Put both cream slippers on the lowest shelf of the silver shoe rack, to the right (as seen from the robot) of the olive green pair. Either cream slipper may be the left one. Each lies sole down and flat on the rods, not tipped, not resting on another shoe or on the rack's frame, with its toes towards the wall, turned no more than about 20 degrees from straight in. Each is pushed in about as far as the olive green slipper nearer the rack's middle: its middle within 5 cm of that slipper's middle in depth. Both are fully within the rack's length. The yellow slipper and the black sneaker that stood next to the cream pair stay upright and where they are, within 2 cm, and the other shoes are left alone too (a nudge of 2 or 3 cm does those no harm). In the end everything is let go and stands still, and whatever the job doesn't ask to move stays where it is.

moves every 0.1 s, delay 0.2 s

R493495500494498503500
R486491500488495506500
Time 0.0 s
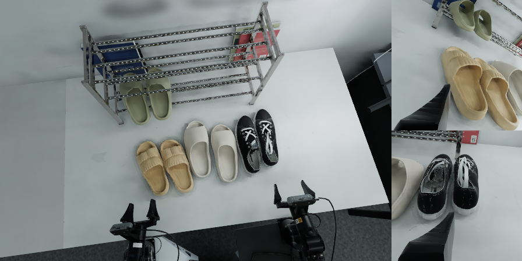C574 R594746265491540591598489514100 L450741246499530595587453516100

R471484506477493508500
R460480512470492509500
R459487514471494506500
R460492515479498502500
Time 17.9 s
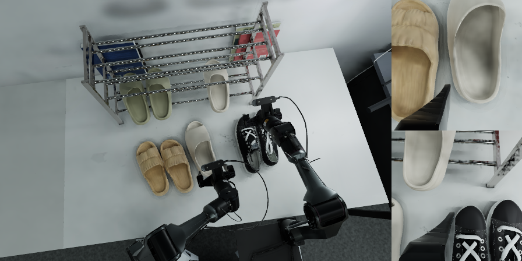C574 R564736334487581557597500522099 L518754280479582554595503532099

L499496499
L499498499
hold
hold
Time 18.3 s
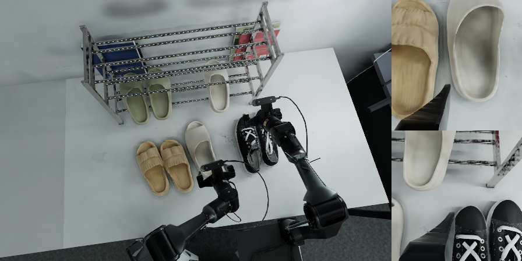C574 R564736334487581557597500522099 L518753279480582553594501533099

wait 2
L497509500500501500500
L496518499500502500500
L495532501500505500500
L496541504501506499500
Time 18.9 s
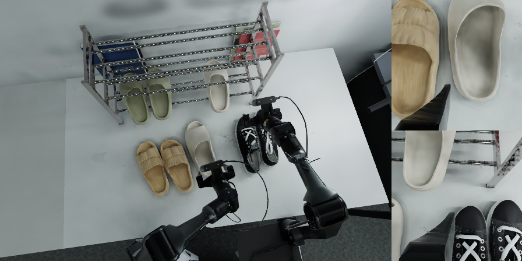C574 R564736334487581557597500522099 L517753279480582553594502533099

L496541512501505499500
L496540517501503499500
L498533517
L498528515
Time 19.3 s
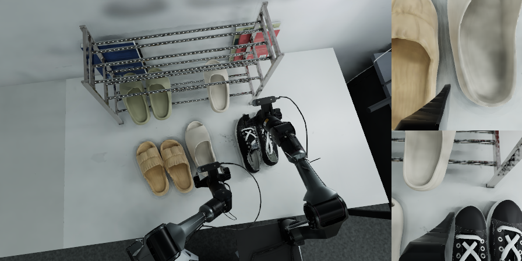C574 R564736334487581557597500522099 L515764280483582554596501528099

L499522511
L499518508
L500513505
L500510502
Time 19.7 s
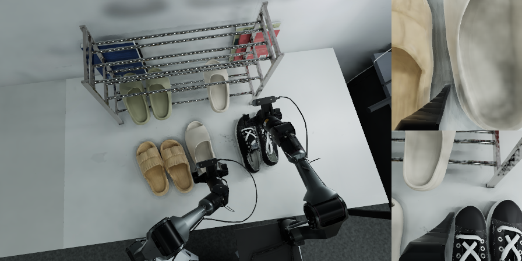C574 R564736334487581557597500522099 L514770284483582555596501528099

L501509501
L501508500
L501508500
L501508501
L500507500
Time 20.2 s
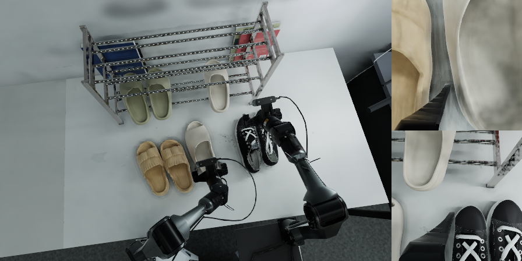C574 R564736334487581557597500522099 L514771285484582555596501528099

L499505500
L499502500
hold
hold
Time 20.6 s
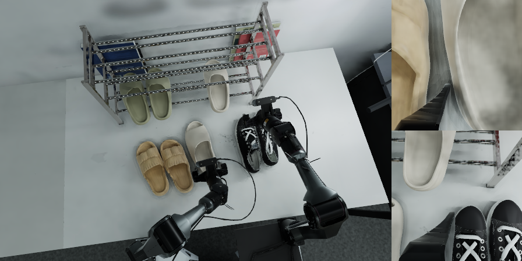C574 R564736334487581557597500522099 L514773285484582555596501527099

hold
L500500500500500500460
L500500500500500500460
L500500500500500500460
L500500500500500500460
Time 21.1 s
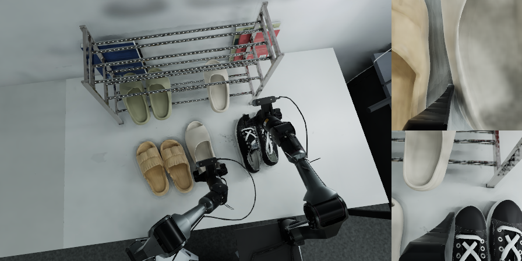C574 R564736334487581557597500522099 L514773285484582555596501527091

L500500500500500500460
L500500500500500500460
L500500500500500500460
L500498500
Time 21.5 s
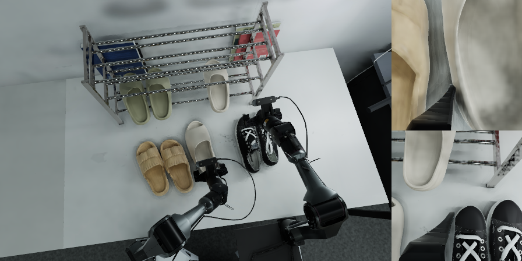C574 R564736334487581557597500522099 L514773285484582555596501527088

L500495500
L499486501
L499478503
L498461505
L499446508
L498440511502500500490
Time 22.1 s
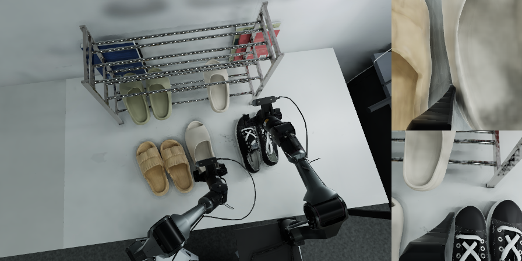C574 R564736334487581557597500522099 L514772285484583554596502527088

L496441511502501500490
L488451518502504500490
L481459524503507500490
L479472527504509500490
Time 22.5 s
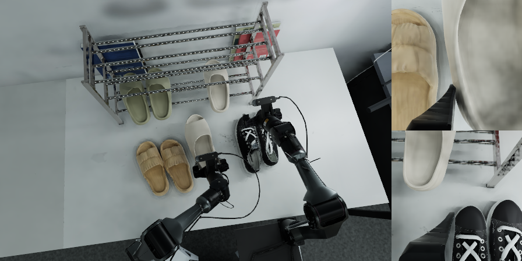C574 R564736334487581557597500522099 L513757289484582554597502526088

L482481527505510499490
L492488517504508498490
L499490509503506498490
L502489504503503498490
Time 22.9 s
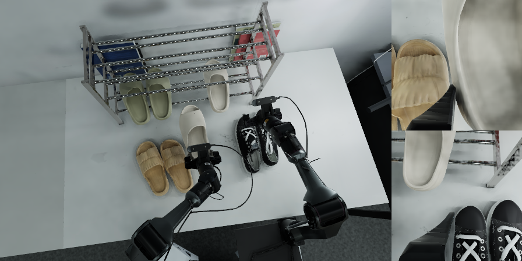C574 R564736334487581557597500522099 L505751296486582556598503519087

L504488502503503498490
L503488502503502498490
L503488502503502498490
L503490502502502499490
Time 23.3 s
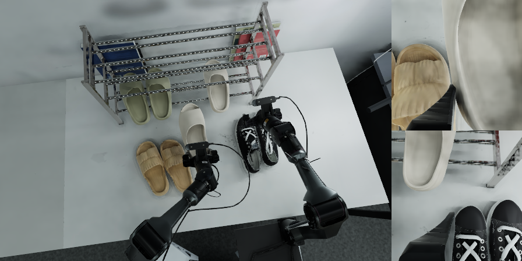C574 R564736334487581557597500522099 L504751297488581557598503517087

L502494501
L501497501
L501498501
L501498501
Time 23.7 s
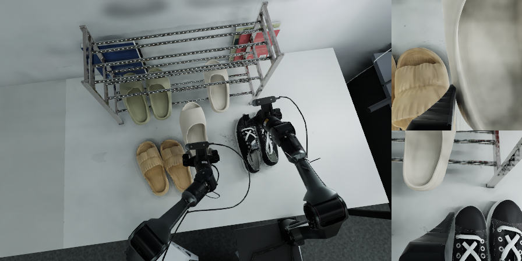C574 R564736334487581557597500522099 L504749297489581558599502515087

L501499501
L501499501
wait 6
L499500511
L497500522501499500490
L494502539
L491507550
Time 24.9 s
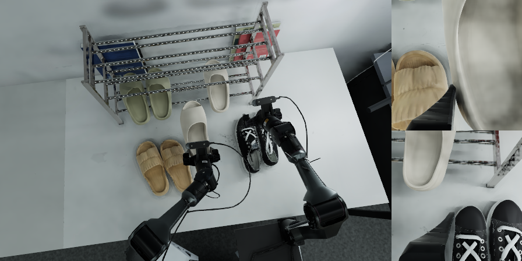C574 R563736334487581557597500522099 L505747299490580560599501515087

L490509555499499501490
L491509556
L491509557
L491509557499499501490
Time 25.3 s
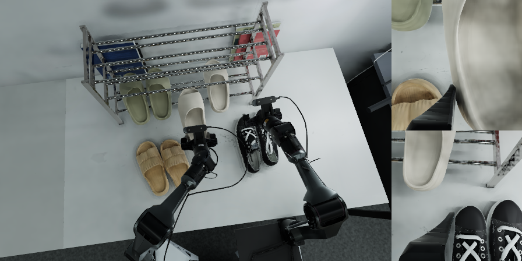C574 R563736334487581557597500522099 L502747316490579561599500516087

L489509553
L489510550498498501490
L490513540497499501490
L492515532497499501490
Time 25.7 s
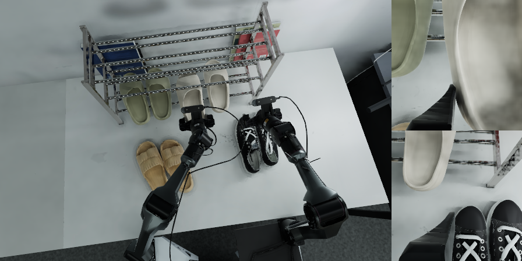C574 R563736334487581557597500522099 L500747337490577563599500517087

L494519519497499501490
L497521511497500501490
L498520504497500500490
L499517502497500500490
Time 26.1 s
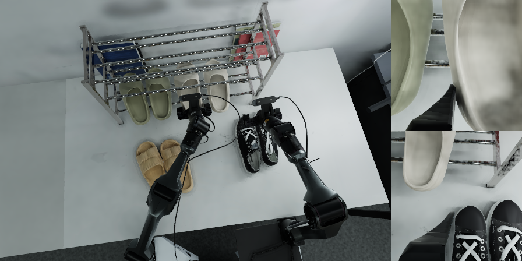C574 R563736334487581557597500522099 L497750348489577563598500517087

L499512500
L500509500
L500507499
L500506499
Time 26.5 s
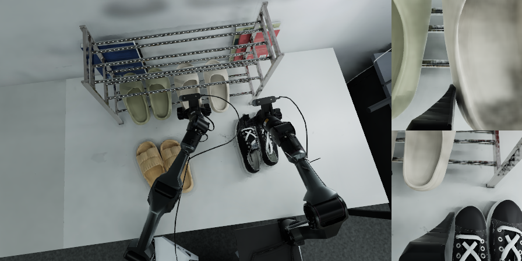C574 R563736334487581557598500522099 L497754349488578561598501517087

L500506499
L500506499
L500506499
L499504500
L499502500
hold
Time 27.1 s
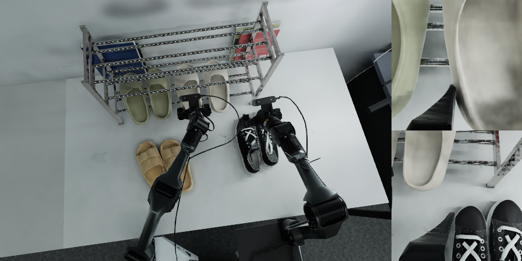C574 R563736334487581557597500522099 L497755348489579561598501517087

hold
hold
L500500500500500500514
L500500500500500500513
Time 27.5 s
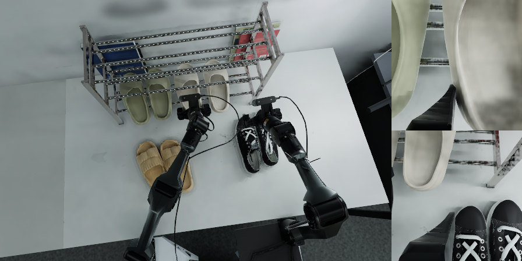C574 R563736334487581557597500522099 L497755349489579561598501517087

L500500500500500500511
hold
L500502499
hold
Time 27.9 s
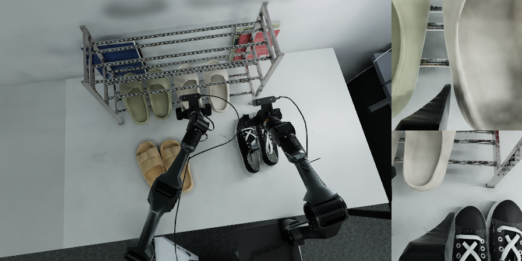C574 R563736334487581557597500522099 L497755349489579561598501517099

hold
L500499495
L501496491
L503488483
L505478477
L509471468
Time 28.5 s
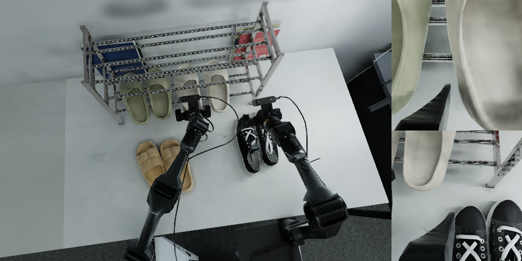C574 R563736334487581557598500522099 L496756346488580559598502518099

L512467462
L513466458
L513466457
L511471463
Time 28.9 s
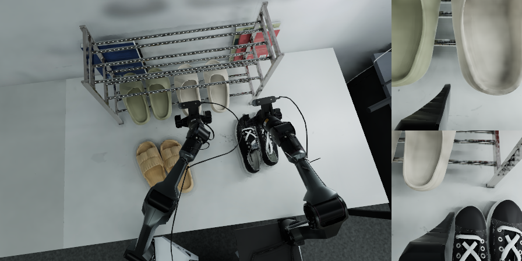C574 R563736334487581557598500522099 L497747336487580559598502518099

L509477469
L505487480
L501495488
L500499494
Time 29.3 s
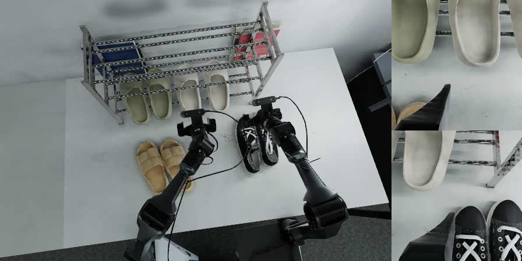C574 R563736334487581557598500522099 L501737325489578561599500517099

L500500496
L500500496
L500500497
L501500497
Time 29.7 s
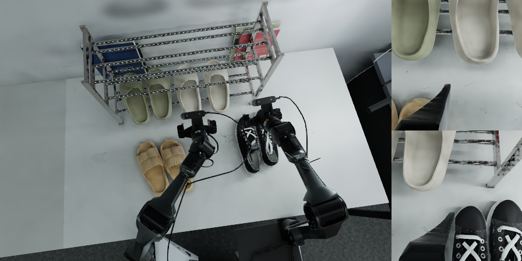C574 R563736334487581557598500522099 L501737324489578561599500517099

L501499498
hold
hold
hold
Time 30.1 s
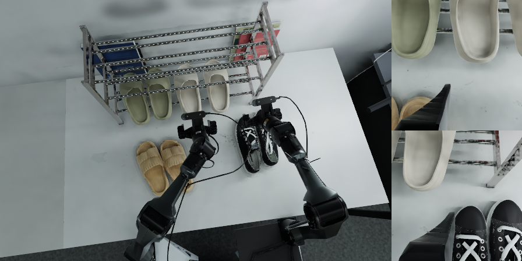C574 R563736334487581557598500522099 L501737323488578561598501517099

hold
hold
hold
hold
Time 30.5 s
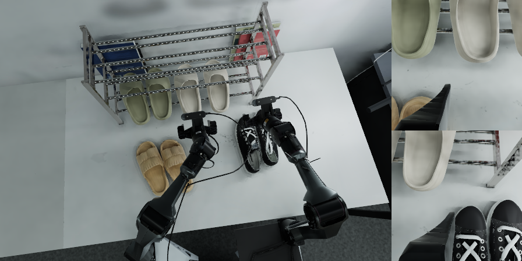C574 R563736334487581557598500522099 L501737323488578561598501517099

hold
hold
hold
hold
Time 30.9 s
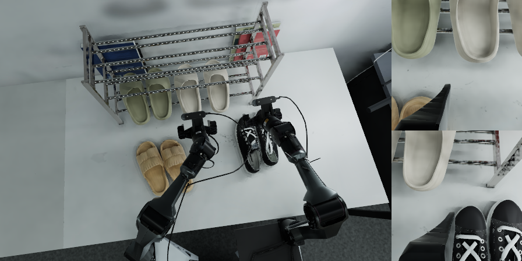C574 R563736334487581557598500522099 L501737323488578561598501517099

hold
hold
hold
hold
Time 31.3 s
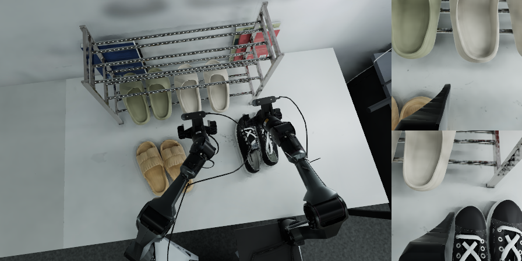C574 R563736334487581557598500522099 L501737323488578561598501517099

done
